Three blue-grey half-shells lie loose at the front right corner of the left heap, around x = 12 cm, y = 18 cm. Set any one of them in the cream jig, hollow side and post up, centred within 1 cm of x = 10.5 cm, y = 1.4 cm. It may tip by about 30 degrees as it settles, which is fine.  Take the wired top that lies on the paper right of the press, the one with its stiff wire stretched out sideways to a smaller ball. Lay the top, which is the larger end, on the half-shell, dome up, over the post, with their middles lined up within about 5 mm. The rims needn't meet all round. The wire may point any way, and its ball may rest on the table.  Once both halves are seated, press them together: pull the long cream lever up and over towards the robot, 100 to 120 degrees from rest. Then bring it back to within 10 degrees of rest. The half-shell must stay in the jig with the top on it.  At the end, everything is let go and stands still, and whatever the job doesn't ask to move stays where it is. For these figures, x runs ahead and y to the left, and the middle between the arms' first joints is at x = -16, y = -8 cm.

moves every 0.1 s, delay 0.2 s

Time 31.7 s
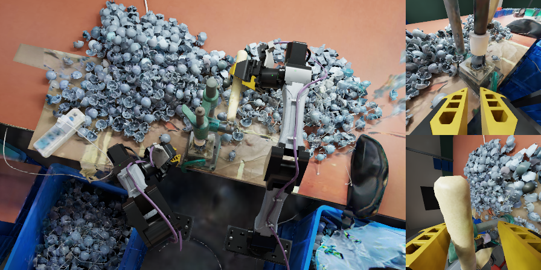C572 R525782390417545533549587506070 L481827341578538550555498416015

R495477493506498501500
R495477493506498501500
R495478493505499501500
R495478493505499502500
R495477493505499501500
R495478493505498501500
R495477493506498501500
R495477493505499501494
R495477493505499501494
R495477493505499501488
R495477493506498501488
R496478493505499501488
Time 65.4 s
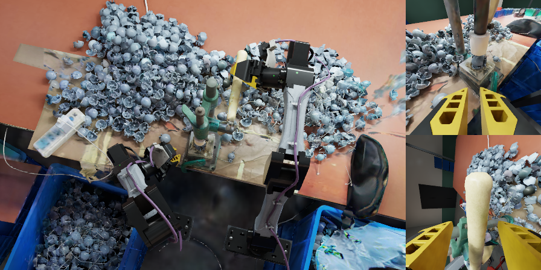C572 R525777389418544535551585512070 L481827341578538550555498416015

R497492497501499503500
R497491497501499503500
R497491497501499503500
R497492497501499503500
R497491497501499503500
R497491497501499503500
R497491497501499503500
R497491497501499503500
R497491497501499503500
R497492497501499503500
R497492497
R497493497
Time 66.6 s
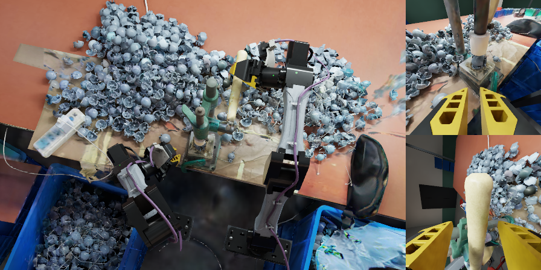C572 R525776389417544535551585512070 L481827341578538550555498416015

R498493497
R498494498
R498494498
R498494498
R498494498
R498494498
R498494498
R499495498
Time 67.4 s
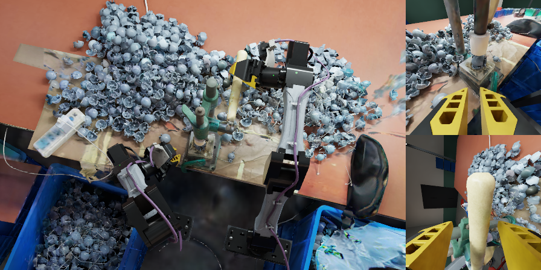C572 R524776389417543535549586512070 L481827341578538550555498416015

R499496498
hold
hold
hold
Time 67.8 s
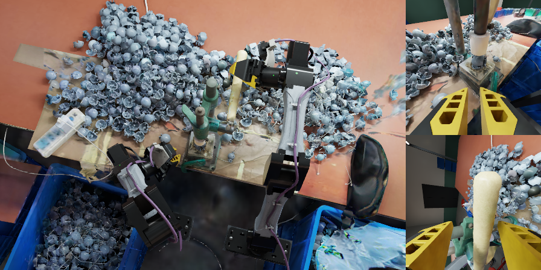C572 R524774388416542535549586513070 L481827341578538550555498416015

R500502501
R500502501500500499494
R500502501500500499494
R500502501500500499488
R500502501500500500488
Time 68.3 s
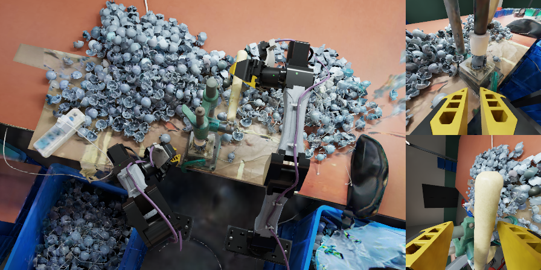C572 R524774388416542535549586513067 L481827341578538550555498416015

R500502501500500499488
R500502501500500499488
R500501500500500500488
R499500500500500501488
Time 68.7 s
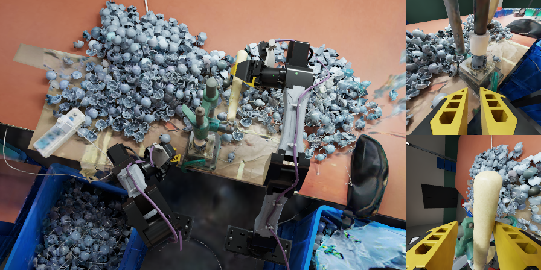C572 R524774388417543536549586513050 L481827341578538550555498416015

R498498499501499502488
R497497499501499502488
R496495499501498503488
R496494499502498503488
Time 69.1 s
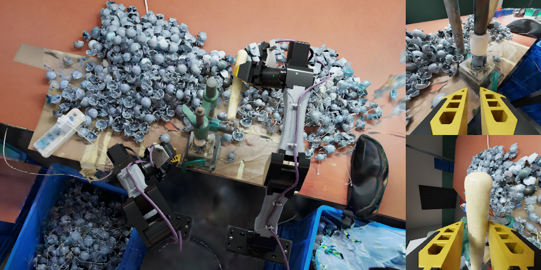C572 R525776388418545536551585511032 L481827341578538550555498416015

R495494498502498503488
R495494498502498503494
R495494498502498503494
R495487497506498502494
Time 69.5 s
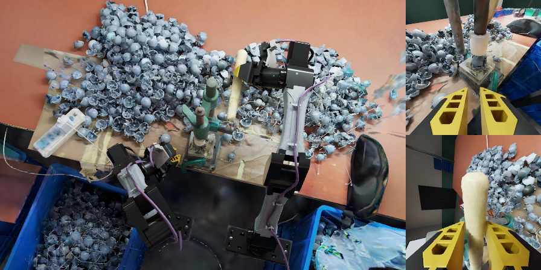C572 R525776388418545536552585511029 L481827341578538550555498416015

R495480495511498501504
R494470490519498499500
R493461486525497497500
R492457482529497496500
